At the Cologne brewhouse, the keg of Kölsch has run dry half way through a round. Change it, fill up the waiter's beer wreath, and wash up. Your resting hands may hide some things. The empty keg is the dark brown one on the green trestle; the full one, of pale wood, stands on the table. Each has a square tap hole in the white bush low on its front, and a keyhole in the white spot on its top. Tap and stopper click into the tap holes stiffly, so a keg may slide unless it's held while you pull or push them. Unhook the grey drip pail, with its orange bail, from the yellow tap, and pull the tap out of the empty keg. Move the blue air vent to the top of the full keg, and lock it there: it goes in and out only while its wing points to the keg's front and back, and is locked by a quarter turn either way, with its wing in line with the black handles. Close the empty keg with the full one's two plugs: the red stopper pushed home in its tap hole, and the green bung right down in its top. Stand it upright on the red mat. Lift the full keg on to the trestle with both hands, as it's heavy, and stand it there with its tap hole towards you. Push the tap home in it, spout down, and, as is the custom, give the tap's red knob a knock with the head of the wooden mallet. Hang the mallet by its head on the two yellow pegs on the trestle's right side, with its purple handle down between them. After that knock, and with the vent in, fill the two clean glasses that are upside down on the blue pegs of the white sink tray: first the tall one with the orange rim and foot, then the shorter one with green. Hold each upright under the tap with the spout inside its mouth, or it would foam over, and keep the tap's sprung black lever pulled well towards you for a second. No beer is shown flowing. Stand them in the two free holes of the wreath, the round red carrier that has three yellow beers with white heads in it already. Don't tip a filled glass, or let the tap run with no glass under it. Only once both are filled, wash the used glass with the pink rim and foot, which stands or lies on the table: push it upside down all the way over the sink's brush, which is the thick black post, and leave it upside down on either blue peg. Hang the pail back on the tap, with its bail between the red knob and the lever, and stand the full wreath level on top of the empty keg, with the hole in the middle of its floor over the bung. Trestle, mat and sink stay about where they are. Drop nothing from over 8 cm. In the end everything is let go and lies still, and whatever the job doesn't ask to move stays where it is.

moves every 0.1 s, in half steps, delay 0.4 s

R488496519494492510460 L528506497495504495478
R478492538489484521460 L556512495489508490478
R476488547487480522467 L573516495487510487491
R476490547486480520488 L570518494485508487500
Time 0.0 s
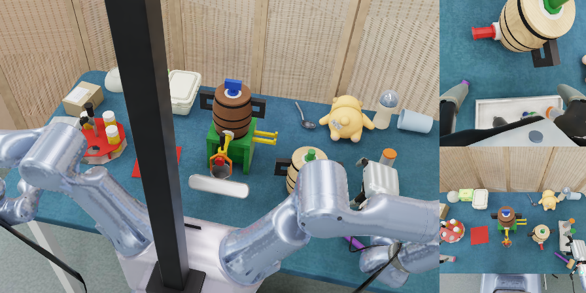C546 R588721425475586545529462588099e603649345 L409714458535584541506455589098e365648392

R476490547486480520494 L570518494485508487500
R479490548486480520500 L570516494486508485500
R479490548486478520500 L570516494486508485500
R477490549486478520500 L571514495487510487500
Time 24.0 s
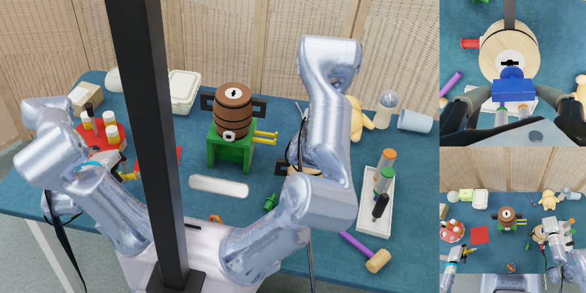C546 R563709454516599503508495600045e549609406 L430748454545589506494496600017e405666434

L497518503516494515500
L496510501508496508500
L498510500508496508500e492522475
L497510503511496512500e491526469
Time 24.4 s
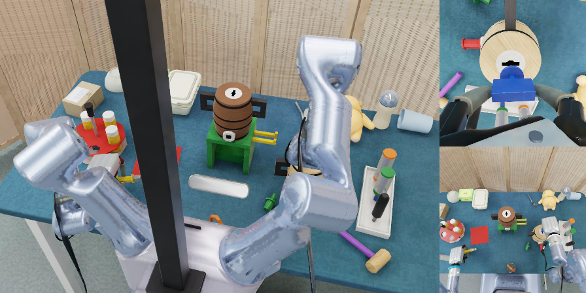C546 R563709453516599503508496600045e549609406 L428752455531593519492482598017e405676428

L499514502511494510500
L499514502511494512500
L499510502508496508500
L500504498e490512482
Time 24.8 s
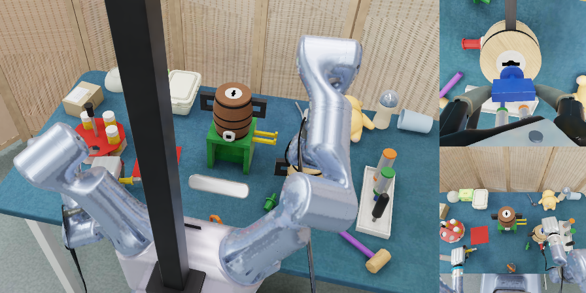C546 R563709453516599503508496600045e549609406 L426754455522594527492474596017e406682423

Le485504487
hold
hold
hold
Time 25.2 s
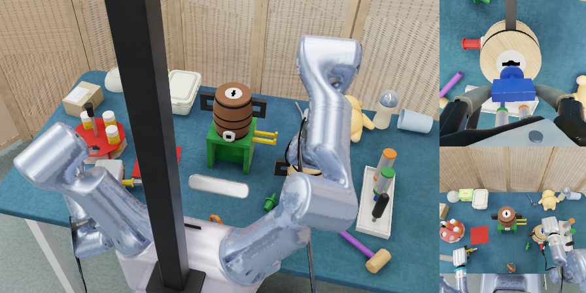C546 R563709453516599503508496600045e549609406 L426756456515593533492468594017e408687418

R502514500 L500508502
R504526499502502501500 L500514500
R502534500 L500518498499498502500
R496532501 L500520498e487510479
R496532501 L500512500e478506478
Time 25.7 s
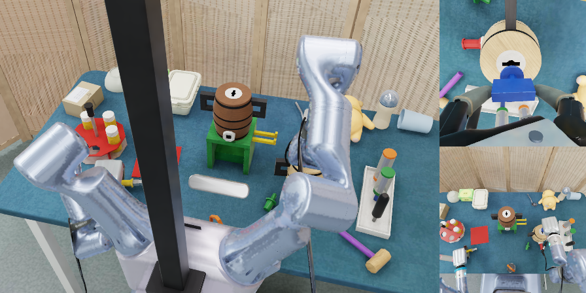C546 R563709453516599503508496600045e549610406 L426756456515593534491467594017e406688417

R500532500
R500520500 L501502498500502500522
R500508500 L501504498500502500522
L500504498498500500511e487500489
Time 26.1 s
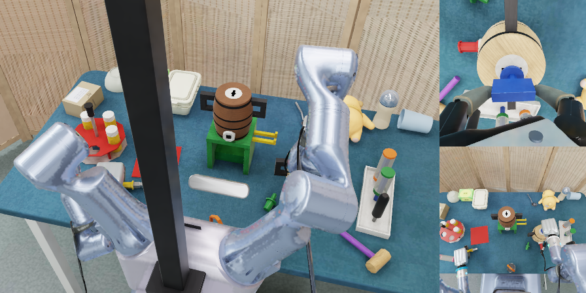C546 R564715453515599504509495599045e549617409 L426759456514593534491467594017e405689415

L501502498498500500505e487500491
L497484497
L496472491
L496470493
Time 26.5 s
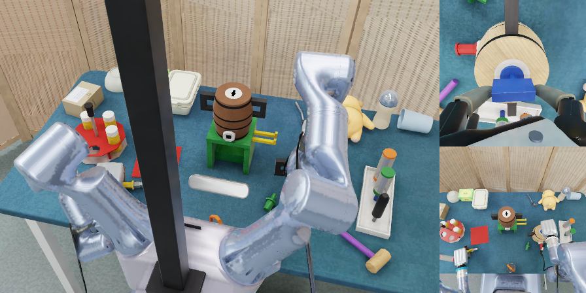C546 R564718453515599504509495599045e550621411 L426760456514593534491467594026e404689413

L499482496e472496484
L499486496e468496477
L497486495
L497484497
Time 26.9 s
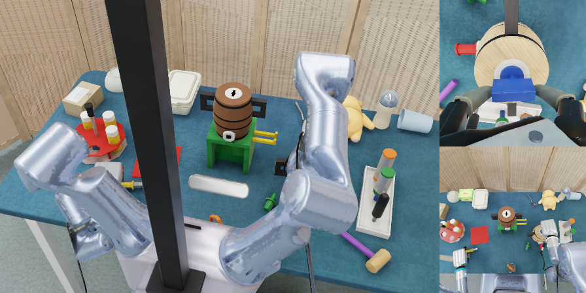C546 R564719453515599504509495599045e550621411 L425757454514593533491468594027e401688413

L498482499
L497484497e472496478
L497484497e466496471
L495488497
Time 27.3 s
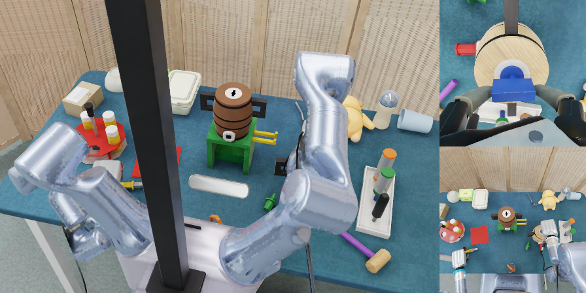C546 R564719453515599504509495599045e550621411 L425754453514593533491468594027e397687411

L498492500
hold
hold
hold
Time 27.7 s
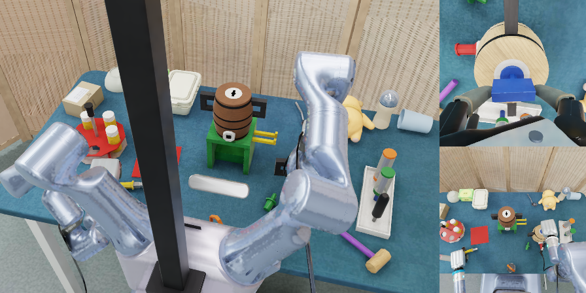C546 R564719453515599504509495599045e550621411 L425752452514593533491468594027e394686409

hold
hold
hold
hold
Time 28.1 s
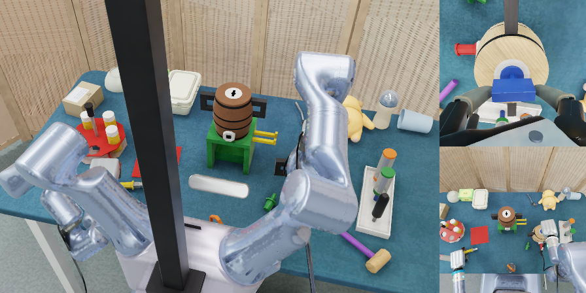C546 R564719453515599504509495599045e550621411 L425751452514593533491468594027e393686408

R500500500500498500533 L525494510486504501469
R500502500500498500533 L552488520470508503469
R500500500500500498518 L570480526467510500492
R500498502500500498506 L567480521467508500500e507454554
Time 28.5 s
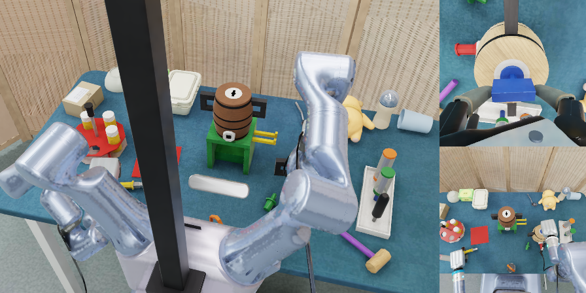C546 R564719453515599504509495599045e550621411 L424751452514593533491468594027e393685409

R492470500 L565480513467506502500e513462546
R485444499500496500500 L568478509469506501500
R477446499494484499469 L570476502471504501500
R470468497484474500469 L568476500473504500500
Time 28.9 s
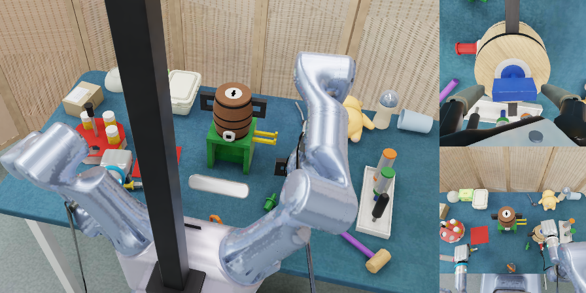C546 R564719453516599503509495599064e550620410 L434748455513598514496487599000e394678418

R472486494481470496485 L569474496477504499500
R474492494483468496500 L566474492480502501500
R475500491482466494500 L567474488482502500500
R477502491484466494500 L567476486482502500500
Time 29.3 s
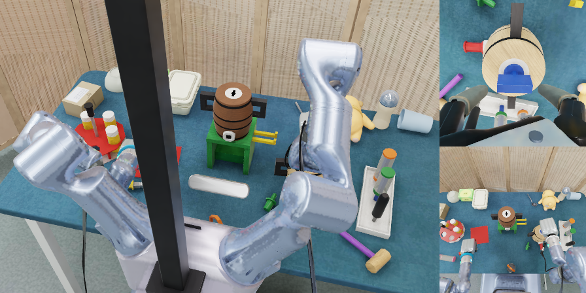C546 R560712452516599500501500600047e550610406 L447744457511599493500508600000e399672427

R479506489486466493500 L566476484484502502500
R484508485486466491500 L566474482486500501500
R489512480487466489500 L565474480487500499500
R489514480489466488500 L563476481489500498500
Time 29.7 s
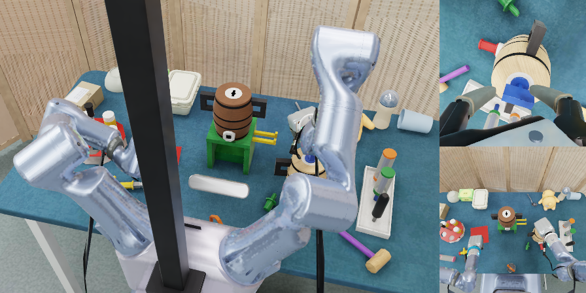C546 R554711450520598491478513597038e553601400 L460738456510597479502521598000e409669434

R490520476491464488500 L563478479491500498500
R490522476494464485500 L565476478491500498500
R495526472496466484500 L565476478493502497500
R497530470497466486500 L565478480493500497500
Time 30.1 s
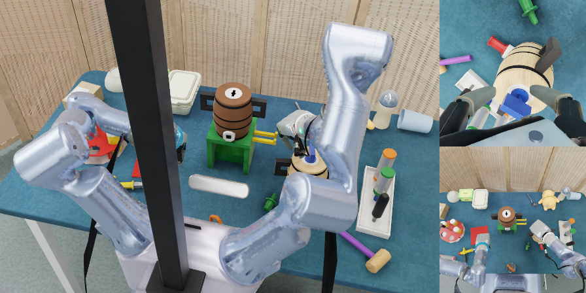C546 R550713447529595487456525587038e556599397 L473733453510595470502530595000e421667437

R502534467499466486500 L565480480495500497500e562474502
R503536468500464484500 L565480480497500497500e560472500
R504538466500466484500 L566480482499502494500
R506540464503466485500 L566482484498500492500
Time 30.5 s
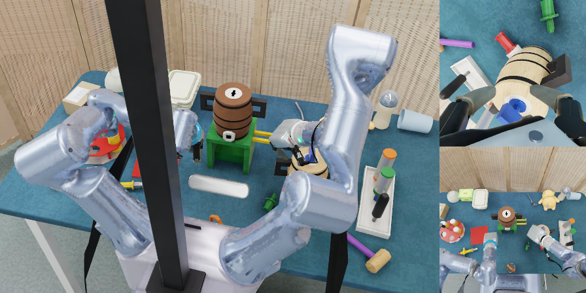C546 R549718442541591493439533572038e559601397 L485728450512593465502535594000e433666438

R510542463505468485500 L569484486498500492500
R510544465505468485500 L569484488500502492500
R511546467505468485500 L569486490502502491500
R513546468505468485500 L570488492504500489500e542478488
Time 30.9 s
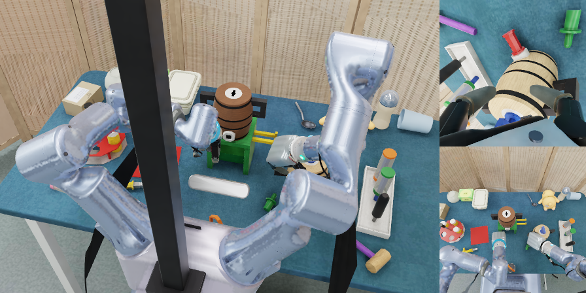C546 R550724437551586504428540557038e560606400 L497725447515592464503536593000e443662438

R514546472505468486500 L571490497503500487500e537478489
R512546474505468486500 L568494500504504489500
R512544481505468485500 L567496505505502486500
R510544483503466485500 L569496506505502485500
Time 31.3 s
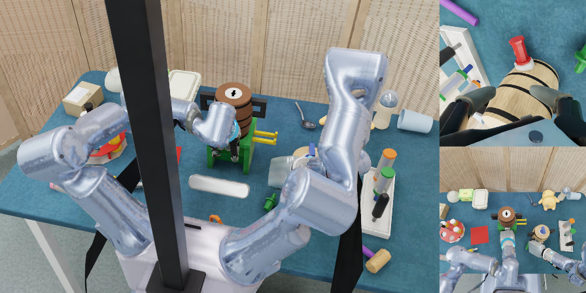C546 R552733430558578524421548539038e562617406 L512721445522591464505535593000e453660435

R508542492501466485500 L568500510506502484500
R507542496500466484500 L569500514506502484500
R504526499500480490500 L568504517506504482500
R501510496499494496500 L565506522506504482500
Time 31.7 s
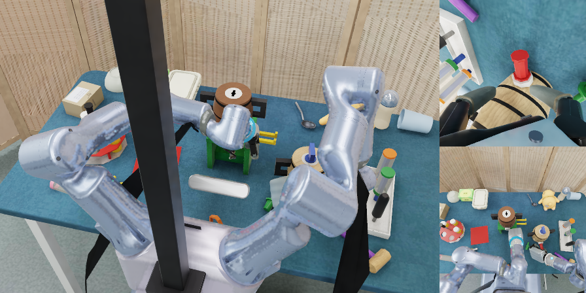C546 R555742426559570541419555521038e564627409 L526720446530589467509532594000e459657433

L538508512504504491500e510490498
L533508511504504491500e508488498
L537506516505504488500
L535506518505502488500
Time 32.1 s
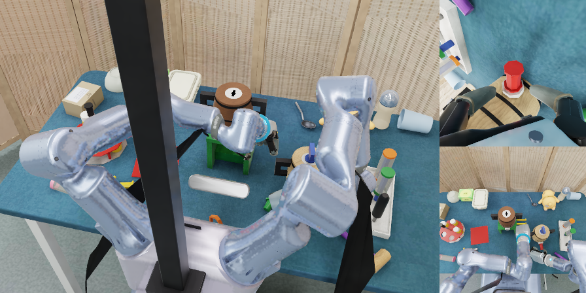C546 R556748426556565551422562507038e562633410 L540719450541586470514527595000e463658430

L520506508503502495500
L518506506501502496500
L518504508503502495500
L518506508503502495500e508488498
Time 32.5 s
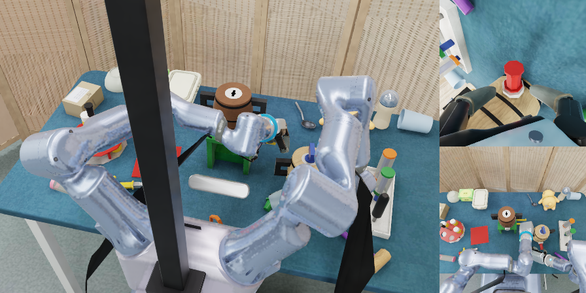C546 R556748426556565551422562507038e562633410 L547720453548583472517523596000e464658429

L515506505503502495500e508484500
L514504505
L512504507501502498500
L512504505501502496500
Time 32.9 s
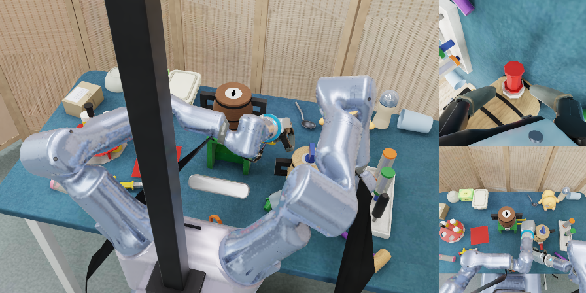C546 R556748425556565551422562507038e562633410 L550721455551582472519521596000e465659428

L511506504
L505506503
hold
hold
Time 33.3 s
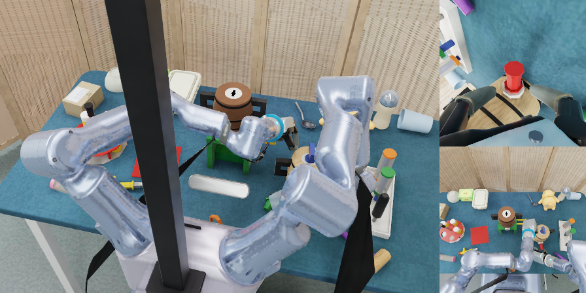C546 R556748425556565551422562507038e562633410 L554722457553580473521519596000e466657428

hold
hold
hold
hold
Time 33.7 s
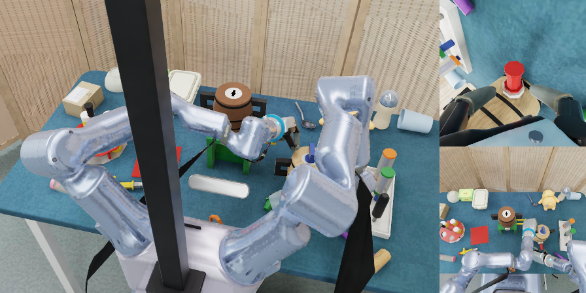C546 R556748425556565551422562507038e562633410 L555722457554580473521518596000e466657428

hold
R509512510 L500512500
R519524518 L500522500
R524530523 L498526499
R522532522 L498526500
R516522515 L494522499
R508512506 L493518496e499494502
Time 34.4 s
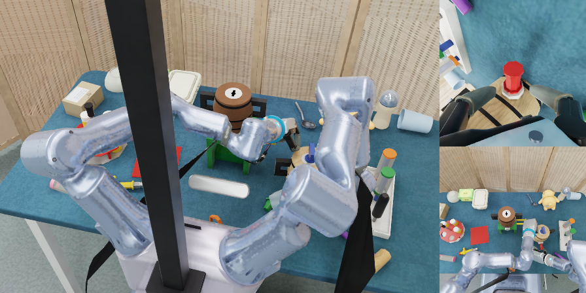C546 R557749427556565551422562508038e562634410 L555724457554580473521518596000e467658427

R502506501498500500484 L493512496e501486504
R500504502498500500484 L493510496
R500502502500498500485 L493510496
R500500502500498500494 L493510496
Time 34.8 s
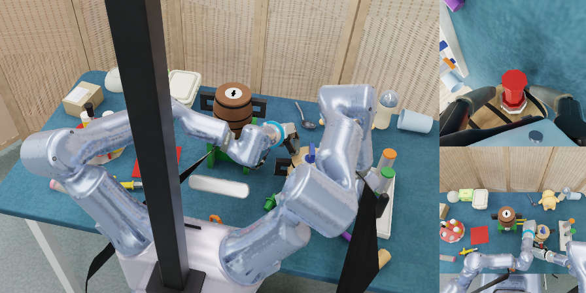C546 R561754430556564552422562508038e564638410 L555727457555580474521517596000e467660426

R500500500 L493510496
L493510496
L493510496
R500500500500500500494 L493510496
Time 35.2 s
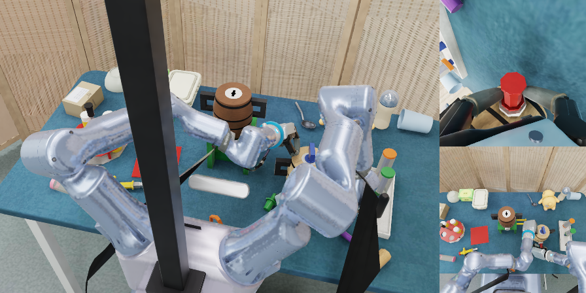C546 R561755431556565551422562507020e564638410 L555727457555580474522517596000e467658427

R500500500500500500494 L493510496
R500500500500500500494 L493510496
L493510496
L493510496
R498502492 L493510496
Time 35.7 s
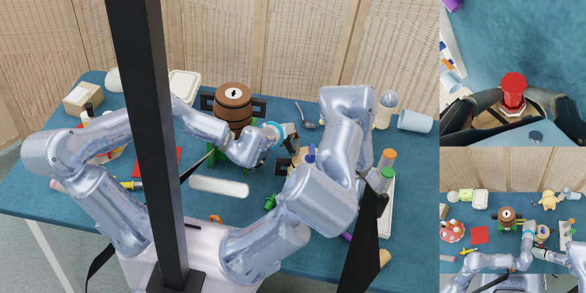C546 R561755431556565551422562507019e564638410 L555727457555580474522517596000e467658427

R498504482 L493510496
R496502468 L493510496
R495502454 L493510496
R496502448 L496504499e505482503
R497500453 L498500500e507478503
R499500461 L500496502
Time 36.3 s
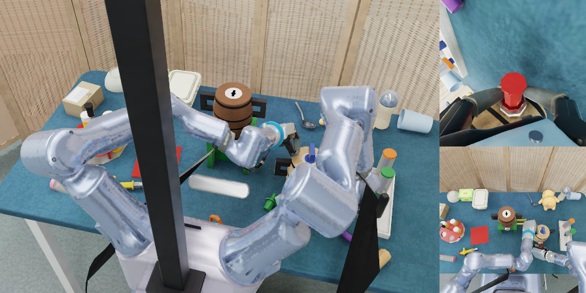C546 R561755429556564553422562507019e565639410 L555727457555580474522517596000e467658427

R501500477 L500496502
R502500491 L500488502
L500482502
L500478502
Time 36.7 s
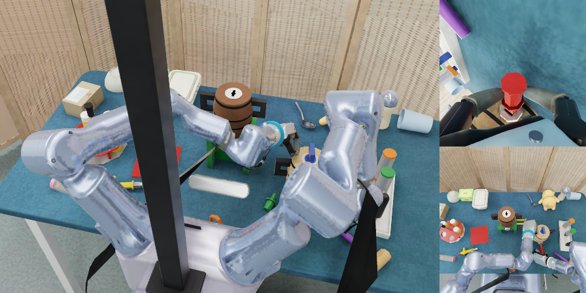C546 R560755420556565552422562506019e567640409 L555727457554580473521518596000e468656427

L500482500
L500482500
L502482500e501478504
L502482500e501476504
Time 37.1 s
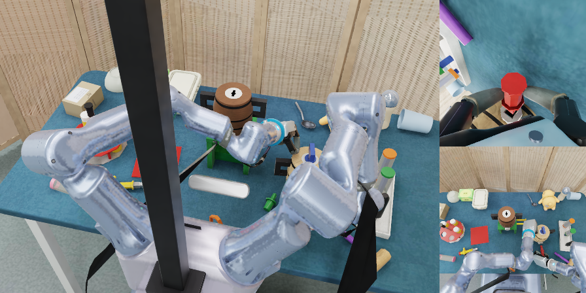C546 R560755418556565552422562506019e568641408 L555725457553580473521518596000e468654427

L500488500
L498496500
hold
hold
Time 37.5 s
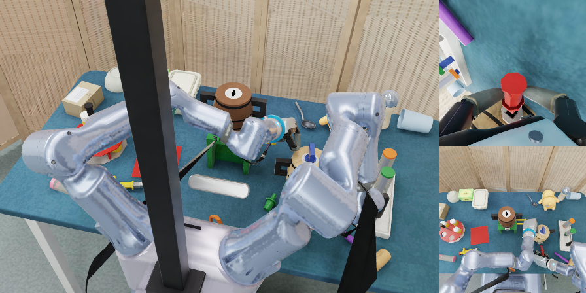C546 R560755418556565551422562507019e568641408 L555723457554580473521518596000e468652428

hold
hold
hold
hold
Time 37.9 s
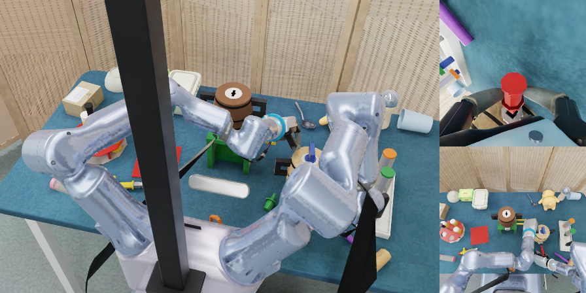C546 R560755418556565551422562507019e568641408 L555721457554580473521518596000e468650428

R485492497500498500490 L487474497504496501500
R468486495498496499490 L471448492509492504500
R458482498496496499490 L467432491514490507500
R472486503 L482452492509494504500
R472484505500496498490 L479456497507494503500
R466482506497496497490 L467448502507492504500
R456478506 L462434505509492504500
R473484506500498498490 L478454501507496503500
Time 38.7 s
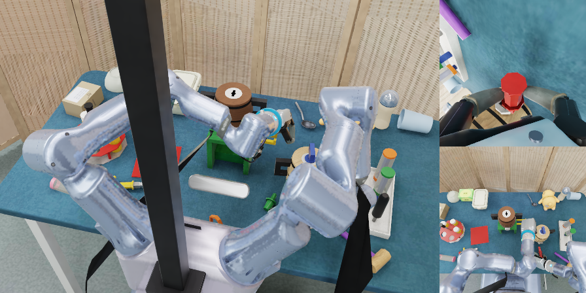C546 R554752417555566551422563504019e564638410 L550712456552583481516513598000e468644429

R475486508 L473460508506496501500
R468482512498498499490 L462454515506496501500
R458478514 L453444526507494503500
R472484513 L469464518
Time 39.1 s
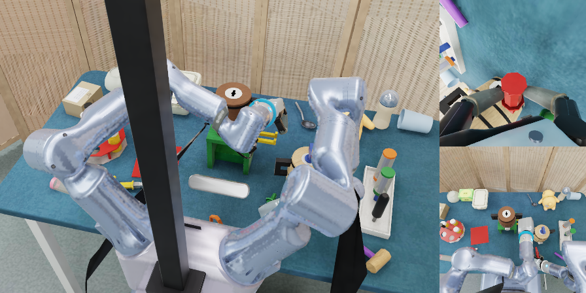C546 R548749418555566551423564501019e558634412 L543702456551585488511508599000e467638430

R469482516498500500490 L470470520
R458474522 L457468527502500500500
R460476524 L464470529
R463476525 L464476529503498497500
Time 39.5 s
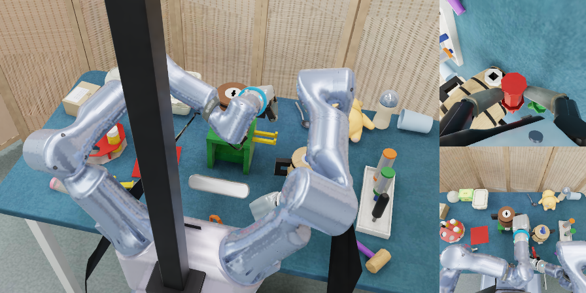C546 R542746419555566551424565499019e552629413 L536694459550587493508504600000e463633433

R458474531500502498490 L458478533
R445466544502502500490 L447478545501498494500e428498527
R447466545502504500490 L448482547500500492500e422502527
R450464549502504501490 L445492546501500494500
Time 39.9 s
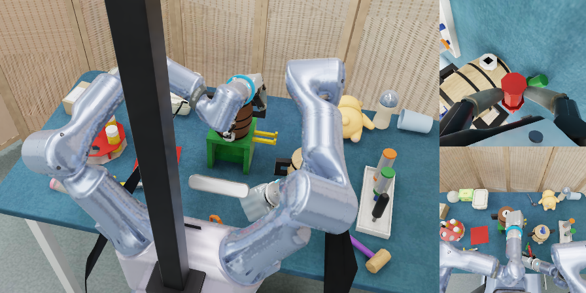C546 R536742423555566550424565499019e545623412 L529689464550587494507502600000e455629436

R450466549505504503490 L445496546501500494500
R452466550505506503490 L445504544500500492500
R451466547504508501490 L442510543500500490500
R450464549506506501490 L454522531500500492500
